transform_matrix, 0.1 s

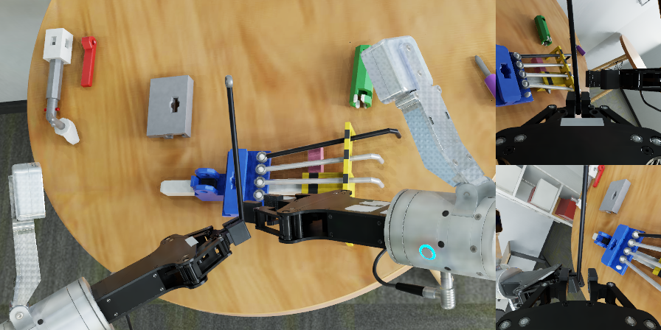R 450 -30 117, 17 91 -39, 43 -42 -80, 19. L 432 7 98, 57 -76 -32, -35 -58 74, 5. Camera 309 -208 715, 28 31 -91, 10 -95 -29
right matrix: 0.885 0.432 0.173 0.450 0.029 -0.423 0.906 -0.030 0.464 -0.797 -0.387 0.117; gripper: 0.019
left matrix: 0.740 -0.353 0.572 0.432 0.310 -0.576 -0.757 0.007 0.596 0.738 -0.317 0.098; gripper: 0.005

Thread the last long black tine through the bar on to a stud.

right matrix: 0.888 0.426 0.173 0.449 0.027 -0.424 0.905 -0.030 0.459 -0.799 -0.388 0.116; gripper: 0.020
left matrix: 0.741 -0.353 0.572 0.431 0.314 -0.570 -0.759 0.007 0.594 0.742 -0.312 0.096; gripper: 0.000
